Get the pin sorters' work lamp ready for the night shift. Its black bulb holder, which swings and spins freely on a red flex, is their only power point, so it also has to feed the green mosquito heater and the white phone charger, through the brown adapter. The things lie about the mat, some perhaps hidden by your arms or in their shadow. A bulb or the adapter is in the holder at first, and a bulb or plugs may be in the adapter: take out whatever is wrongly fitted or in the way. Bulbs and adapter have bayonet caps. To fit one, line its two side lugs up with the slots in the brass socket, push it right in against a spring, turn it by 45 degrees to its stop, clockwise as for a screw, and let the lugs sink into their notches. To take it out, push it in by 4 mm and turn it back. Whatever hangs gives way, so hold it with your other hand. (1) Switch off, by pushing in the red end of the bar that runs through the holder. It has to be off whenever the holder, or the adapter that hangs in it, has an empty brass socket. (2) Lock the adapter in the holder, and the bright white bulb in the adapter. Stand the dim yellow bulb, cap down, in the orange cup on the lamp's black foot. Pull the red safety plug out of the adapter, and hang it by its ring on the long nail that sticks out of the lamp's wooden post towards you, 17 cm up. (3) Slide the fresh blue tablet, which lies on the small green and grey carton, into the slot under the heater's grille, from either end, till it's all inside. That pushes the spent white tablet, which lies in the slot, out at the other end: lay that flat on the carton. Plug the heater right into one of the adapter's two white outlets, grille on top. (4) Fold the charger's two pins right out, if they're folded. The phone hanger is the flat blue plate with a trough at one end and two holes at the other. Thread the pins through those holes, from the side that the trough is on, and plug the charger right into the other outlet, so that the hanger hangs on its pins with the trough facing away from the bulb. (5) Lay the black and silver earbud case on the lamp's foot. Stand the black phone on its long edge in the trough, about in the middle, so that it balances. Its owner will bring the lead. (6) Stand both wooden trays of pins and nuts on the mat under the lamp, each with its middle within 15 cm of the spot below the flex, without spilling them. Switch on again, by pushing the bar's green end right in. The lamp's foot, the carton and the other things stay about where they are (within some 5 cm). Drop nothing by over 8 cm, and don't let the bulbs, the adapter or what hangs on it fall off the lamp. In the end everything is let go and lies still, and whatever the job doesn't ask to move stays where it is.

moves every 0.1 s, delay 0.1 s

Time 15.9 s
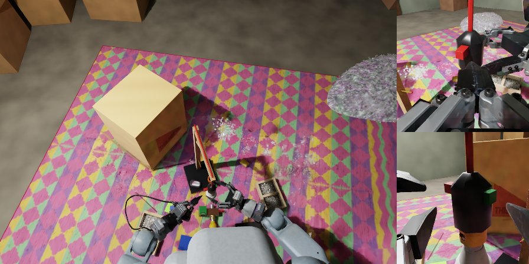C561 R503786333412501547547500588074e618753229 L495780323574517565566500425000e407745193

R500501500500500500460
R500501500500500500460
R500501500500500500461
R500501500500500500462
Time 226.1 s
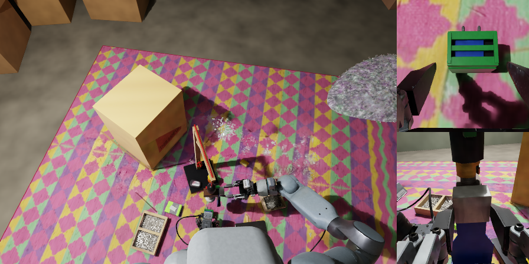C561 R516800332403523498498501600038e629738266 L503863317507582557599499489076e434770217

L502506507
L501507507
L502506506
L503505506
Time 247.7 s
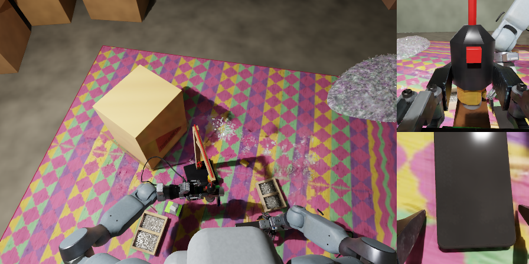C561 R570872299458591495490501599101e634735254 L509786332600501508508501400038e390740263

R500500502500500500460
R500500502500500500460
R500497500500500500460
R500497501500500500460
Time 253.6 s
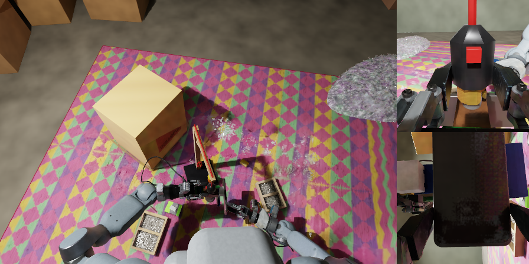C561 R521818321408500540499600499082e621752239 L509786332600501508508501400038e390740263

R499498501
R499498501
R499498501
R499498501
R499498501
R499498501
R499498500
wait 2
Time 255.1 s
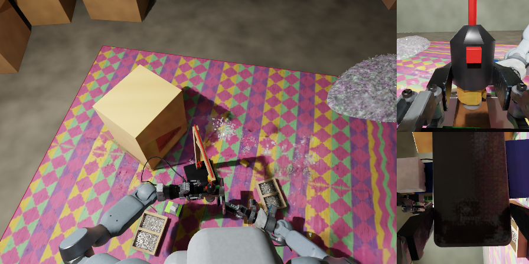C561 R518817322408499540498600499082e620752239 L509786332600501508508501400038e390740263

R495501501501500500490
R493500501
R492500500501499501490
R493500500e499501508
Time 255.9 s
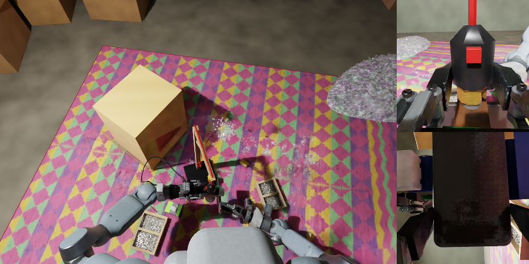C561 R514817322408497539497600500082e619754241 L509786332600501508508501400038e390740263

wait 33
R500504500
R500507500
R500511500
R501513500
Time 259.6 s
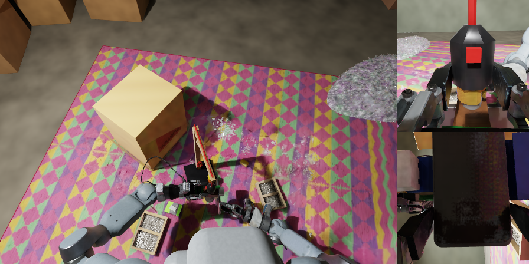C561 R513818322408497539497600501082e618755242 L509786332600501508508501400038e390740263

R502510500
R502509500
R502508500
R501509500
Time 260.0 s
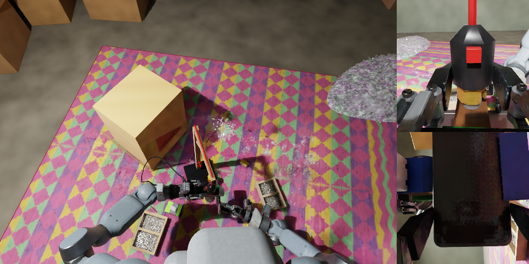C561 R513822322408497539497600501082e616756243 L509786332600501508508501400038e390740263

R502509500
R502508500
R502505500
R501503500
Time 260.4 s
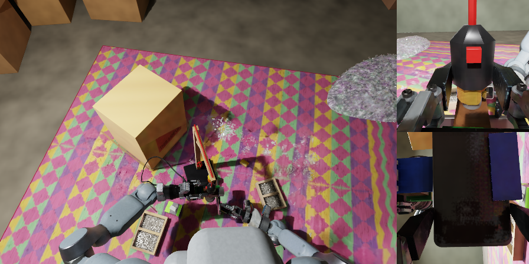C561 R513824322408497539497600500082e614758243 L509786332600501508508501400038e390740263

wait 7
R500501500
R500503500
R500502500
hold
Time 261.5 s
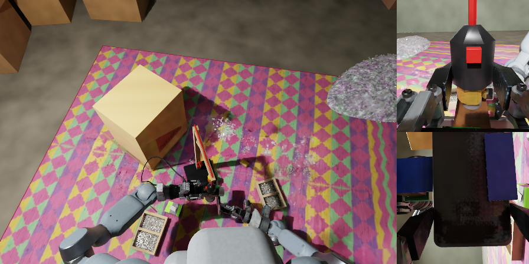C561 R513825322408497539497600501082e614758244 L509786332600501508508501400038e390740263

hold
hold
R501500500501500500520
R501500500501500500520
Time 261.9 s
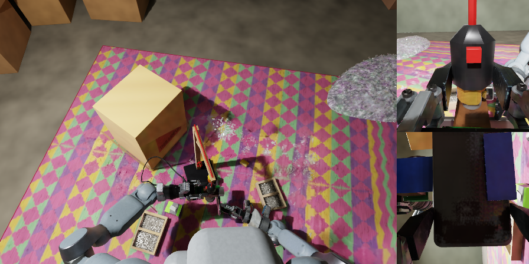C561 R513825322408497539497600501082e614758244 L509786332600501508508501400038e390740263

R500501500500500500518
R500503499499500500506
R500503499
R501502499
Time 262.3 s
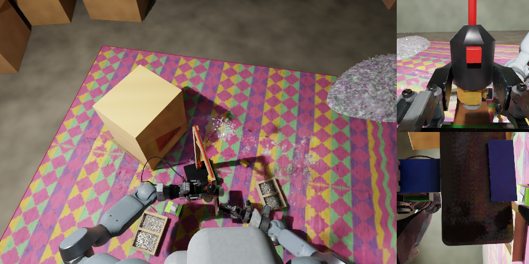C561 R513825322408496539497600502100e613758244 L509786332600501508508501400038e390740263

R501502500
R501502500
R501502500
R501502499
R501502499
R501502499
R501502499
R501502499
R500502499
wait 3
R514501494
R528501488
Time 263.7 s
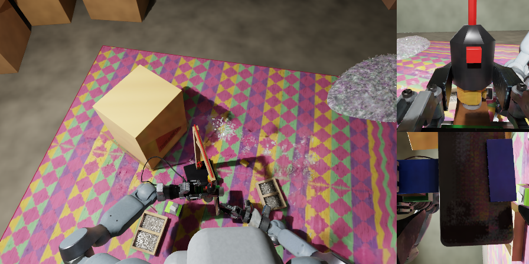C561 R514825322408496539496600501100e614758244 L509786332600501508508501400038e390740263

R531503488
R522484498499497497460
R515463507499494495460
R509443518501494495460
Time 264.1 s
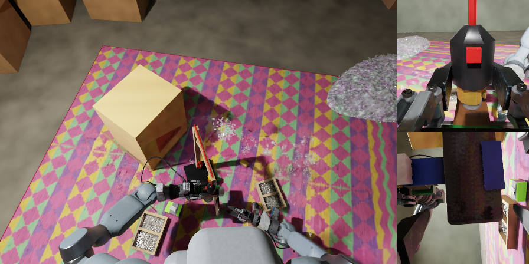C561 R524822319407501536500600498082e621751242 L509786332600501508508501400038e390740263

R500438519501493495460
R496435521501492496460
R498436522501492496460
R498438521501492495467e522462520
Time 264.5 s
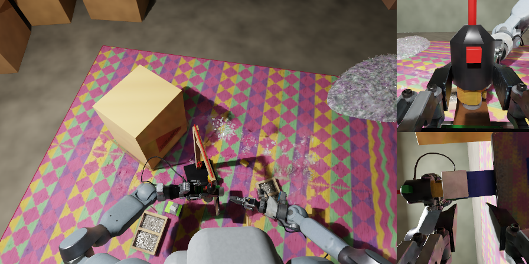C561 R527801326404509527509600497026e634737245 L509786332600501508508501400038e390740263

R498438521501492494480e519461522
R490459511501494496494
R485480503501497499500
R485494498
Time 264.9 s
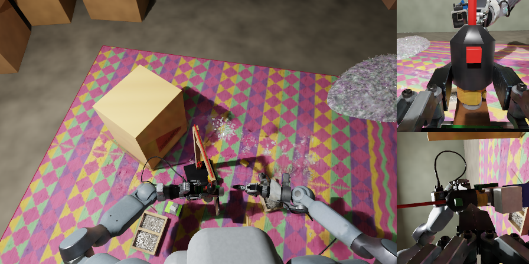C561 R525783333403516519516599497000e640726251 L509786332600501508508501400038e390740263

R489494500e501494511
R491494500e502491513
R492495499
R492495500
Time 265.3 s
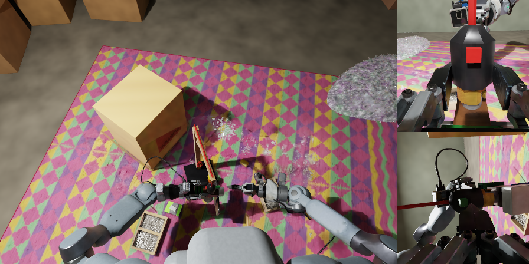C561 R522782333403516519516599497000e640724254 L509786332600501508508501400038e390740263

R492495501
R492496501e501495509
R495496500e501494509
R498497499
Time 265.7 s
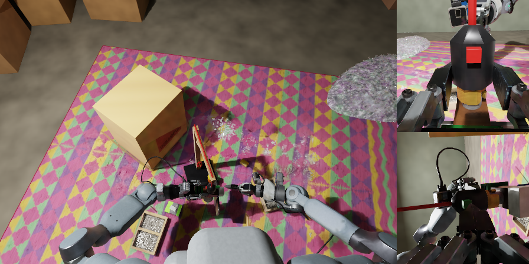C561 R519781333403516519515599497000e640724256 L509786332600501508508501400038e390740263

R499498500
R499498500
R499498501
R499498501
R499498501
R499498501
R499498500
R499498500
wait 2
R492499500
R485499500
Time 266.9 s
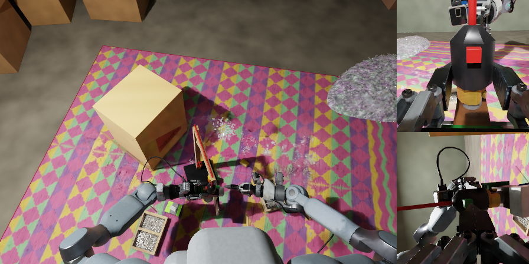C561 R519781333403516519516599497000e640723257 L509786332600501508508501400038e390740263

R483498498
R485498498
R487498498e498499510
R486498498e498498511
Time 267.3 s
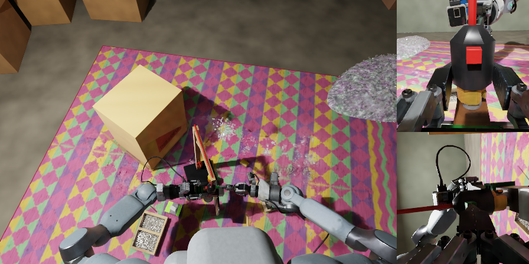C561 R513781333403516519516599497000e639725258 L509786332600501508508501400038e390740263

R491498498
R496499498
R503499499
R507499499
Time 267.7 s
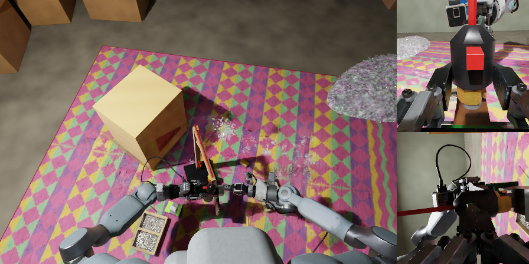C561 R511780333403516519515599497000e638725260 L509786332600501508508501400038e390740263

R510500500
R510502501
R509502501e503491504
R508502501e503490506
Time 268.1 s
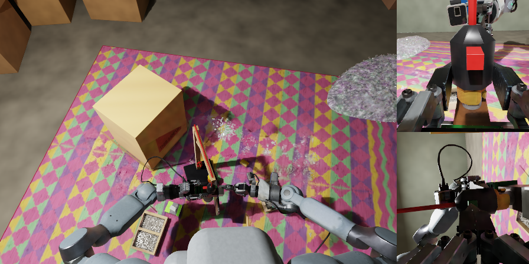C561 R514780332403515518515599497000e639723260 L509786332600501508508501400038e390740263

R509502502
R508501502
R506501501
R503501501
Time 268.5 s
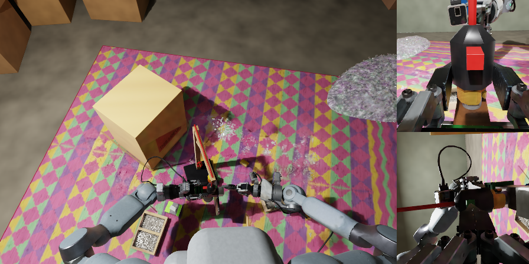C561 R516780333403515519515599497000e640720261 L509786332600501508508501400038e390740263

hold
hold
R515507500497501497536 L498500500500500502531
R529513500495502495536 L496500500500500504531
R529513501496503495529 L495500501500500504528
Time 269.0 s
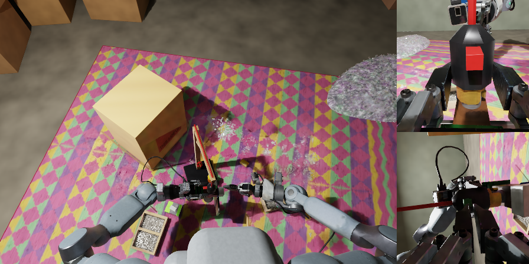C561 R520781333403518519517598495015e641719260 L509786332600503508508501400049e389739263

R524517503493505493510 L496499502500500501510
R524524504489507491500 L498499501
R519519501491505493500 L498500502
R518518501491505494500 L499500502e502505494
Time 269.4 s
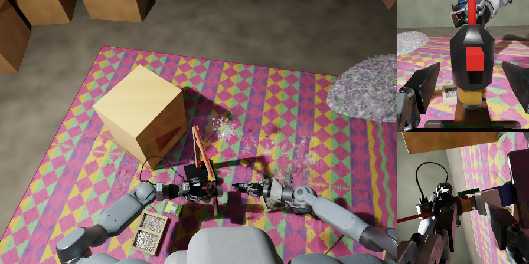C561 R531789334407530523526595482034e643713257 L508786332600505507507501400068e388738262

R522522503489507492500 L499500502e502505494
R519518503492505493500 L498500502
R518516504493505494500 L483499500
R521521505490506492500 L469499499
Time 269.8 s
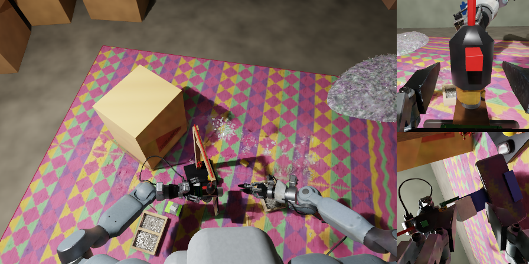C561 R538797335413541526533589468034e645710256 L507786332600504507507501400068e388739261

R521519505492505492500e502492503 L468501501
R521518506492506493500e501493503 L469501499500497502500
R524522506490507492500 L466500495500496502500
R521519504492506493500 L471501496500497502500e490490482
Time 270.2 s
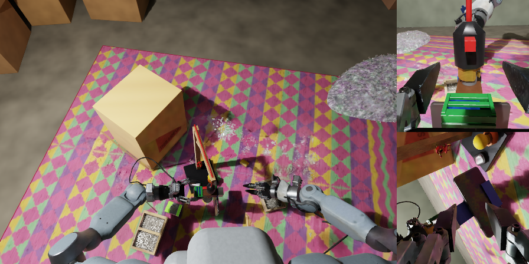C561 R546805337420554526538580453034e645708257 L495785331599505509509501400068e384734257

R521518506492506492500 L475503490498493504500e486483475
R525523506490507491500 L474505485497488507500
R519517506493505493500 L479505482497492506500
R519518505492506493500 L483502481497493505500
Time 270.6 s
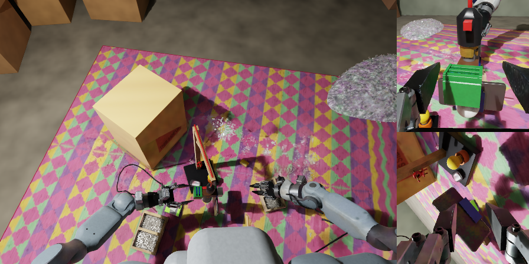C561 R555813339429566525542568440034e645708257 L484787327597513520520499402068e377725248

R523522506490507492500 L478504483497489507500
R519518506492505493500 L481504483497491506500
R520518506492506493500 L484503481497492505500
R523522506490507492500 L478504480497489507500
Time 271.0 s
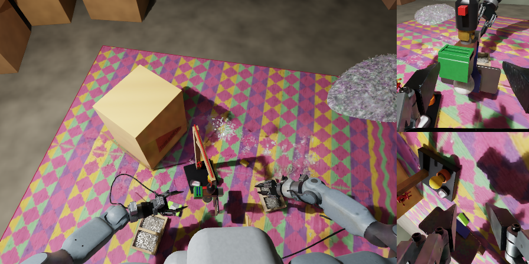C561 R563821340438576522543556429034e644711259 L477789322592522532533498406068e372712241

R519518505492506494500 L481505482497492506500
R519518506492507494500 L484504480497492505500
R525523506490508492500 L478504482497489507500
R519518506492507494500 L482505481496492506500
